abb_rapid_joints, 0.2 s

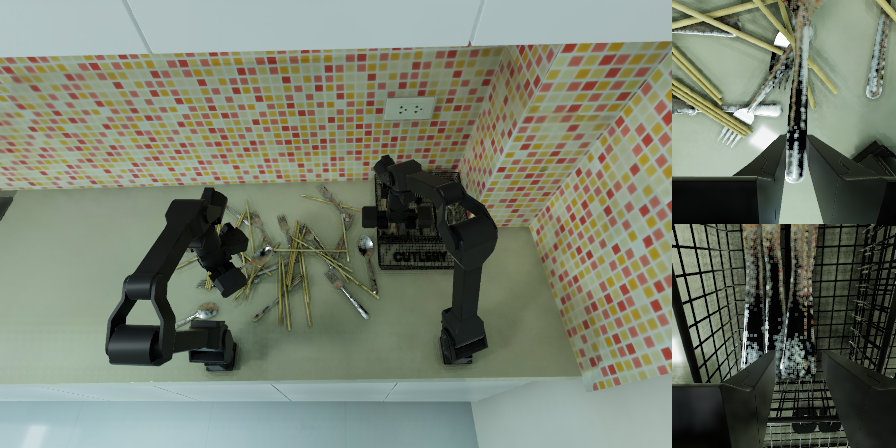R joints 19 113 76 -56 1 22, 329 -170 25, -2 -2 -100, -5 -100 2, 31. L joints -3 73 53 -75 -3 47, 170 278 102, -9 5 -99, -78 -63 4, 11. Camera -192 -15 896, 54 1 -84, -2 -100 -3
T_ROB_R: MoveAbsJ [19.1,112.5,76.5,-55.5,0.8,22.0], vmax, fine, tool0;
T_ROB_R: g_MoveTo 30.8;
T_ROB_L: MoveAbsJ [-3.3,73.1,53.0,-75.4,-2.6,47.5], vmax, fine, tool0;
T_ROB_L: g_MoveTo 11.0;

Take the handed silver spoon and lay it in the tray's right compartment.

T_ROB_R: MoveAbsJ [19.2,111.5,77.9,-57.9,0.7,21.5], vmax, fine, tool0;
T_ROB_R: g_MoveTo 26.1;
T_ROB_L: MoveAbsJ [-16.7,82.2,60.1,-72.9,-0.9,51.4], vmax, fine, tool0;
T_ROB_L: g_MoveTo 0.0;
